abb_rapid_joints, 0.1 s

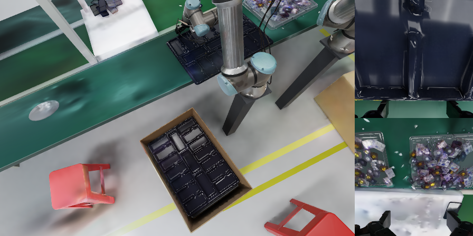R joints 44 -127 110 -96 -71 -42, 372 -373 425, 48 -3 -88, 0 100 -3, 87. L joints 90 -64 125 -176 -88 -4, 579 443 9, 42 3 -91, -7 100 0, 88. Camera -348 822 918, 38 -6 -92, -42 -90 -11
T_ROB_R: MoveAbsJ [44.3,-127.0,110.5,-95.7,-71.2,-42.1], vmax, fine, tool0;
T_ROB_R: g_MoveTo 87.0;
T_ROB_L: MoveAbsJ [89.6,-64.2,125.1,-175.8,-88.2,-3.9], vmax, fine, tool0;
T_ROB_L: g_MoveTo 87.6;

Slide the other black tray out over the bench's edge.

T_ROB_L: MoveAbsJ [89.7,-65.2,126.8,-176.5,-87.8,-4.8], vmax, fine, tool0;
